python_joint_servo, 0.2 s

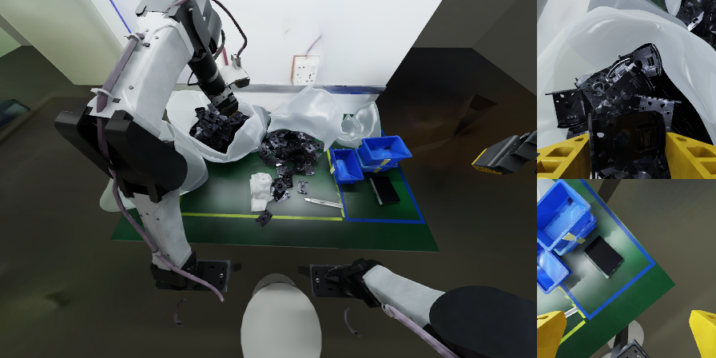R joints -53 76 98 -85 -7 -11, 181 -434 301, 37 -28 -89, -63 -77 -2, 94. L joints -9 126 139 -81 -2 42, 488 160 223, 40 -2 -92, -71 -64 -29, 51. Camera 43 -1 536, 48 3 -88, 4 -100 -1
right.servo_j([-0.927, 1.334, 1.704, -1.478, -0.121, -0.199])
right.gripper.move(0.094)
left.servo_j([-0.158, 2.192, 2.431, -1.406, -0.029, 0.734])
left.gripper.move(0.051)

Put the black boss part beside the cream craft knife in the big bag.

left.servo_j([-0.123, 2.206, 2.416, -1.386, 0.003, 0.756])
left.gripper.move(0.046)
